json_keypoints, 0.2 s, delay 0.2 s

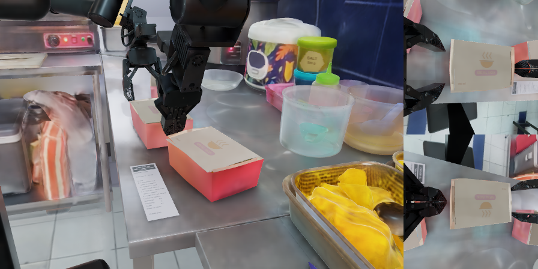R 242 -145 54, 2 42 -91, 100 -7 -1, 0. L 261 87 46, -4 -42 -91, -100 7 1, 75. Camera -42 -861 399, 41 81 -41, 90 -44 3
{"right": {"points": [239.5, -195.8, 162.6, 232.5, -144.3, 54.0, 252.4, -145.7, 53.8]}, "left": {"points": [264.9, 137.4, 154.4, 213.1, 90.4, 45.9, 308.0, 83.4, 45.4]}}

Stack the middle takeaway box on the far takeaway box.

{"right": {"points": [241.5, -188.8, 160.3, 234.6, -137.0, 51.8, 254.6, -138.5, 51.7]}, "left": {"points": [264.8, 128.1, 151.9, 214.2, 80.9, 43.1, 308.1, 74.0, 43.1]}}
